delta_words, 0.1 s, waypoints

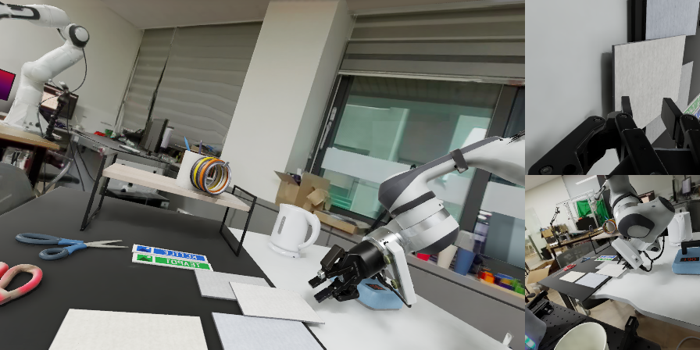R 195 209 576, -71 65 -27, -62 -76 -21, 35. Camera 264, 0 0 100, 95 -30 0

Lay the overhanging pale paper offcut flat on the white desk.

R right 8 down 20 away 8 tipnear 1 ccw 1 tipleft 5
